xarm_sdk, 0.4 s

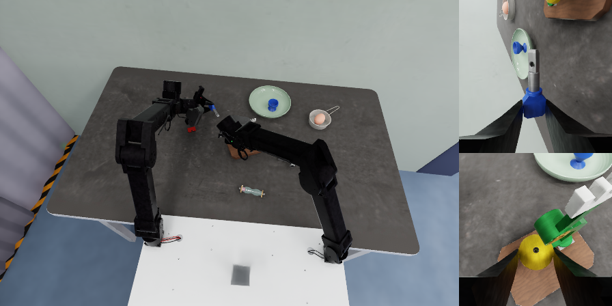R 404 29 69, 62 -6 -78, -10 -99 0, 44. L 500 170 136, 50 -71 -50, -29 40 -87, 27. Camera -181 40 911, 52 3 -86, 9 -100 1
right.set_servo_cartesian([403.8, 29.1, 69.4, -179.6, -38.6, -6.1])
right.set_gripper_position(423)
left.set_servo_cartesian([499.9, 170.4, 136.1, -119.7, -0.1, -144.8])
left.set_gripper_position(257)

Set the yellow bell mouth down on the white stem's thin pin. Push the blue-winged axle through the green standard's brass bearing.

right.set_servo_cartesian([404.7, 29.4, 64.2, -179.7, -38.7, -6.0])
right.set_gripper_position(235)
left.set_servo_cartesian([499.9, 170.5, 136.1, -119.7, -0.1, -144.8])
left.set_gripper_position(60)
